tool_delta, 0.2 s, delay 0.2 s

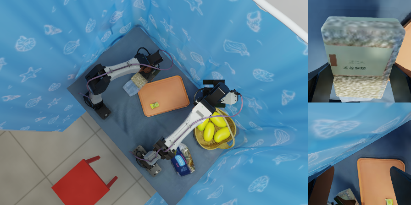R 282 1078 232, 45 75 49, 13 49 -86, 86. L -60 1284 368, 9 98 16, 73 4 -68, 78. Camera 1356, 0 99 15, 100 0 0

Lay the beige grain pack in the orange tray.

R500500500500500500501 L523576495491503527459
